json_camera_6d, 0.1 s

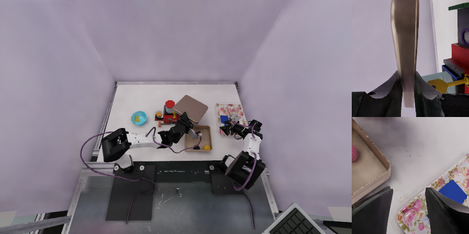R 317 52 907, -64 -42 64, 68 -70 23, 42. L 60 -10 856, 53 -60 60, -16 63 76, 16. Camera 945, 1 -51 -86
{"right": {"position": [0.317, 0.052, 0.907], "rotation": [-0.348, -0.579, -0.737, 0.681, -0.697, 0.226], "gripper": 0.042}, "left": {"position": [0.060, -0.010, 0.856], "rotation": [0.831, 0.502, -0.239, -0.160, 0.627, 0.762], "gripper": 0.016}}

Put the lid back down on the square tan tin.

{"right": {"position": [0.319, 0.062, 0.903], "rotation": [-0.256, -0.692, -0.674, 0.706, -0.611, 0.358], "gripper": 0.042}, "left": {"position": [0.059, -0.012, 0.847], "rotation": [0.833, 0.487, -0.264, -0.116, 0.620, 0.776], "gripper": 0.000}}
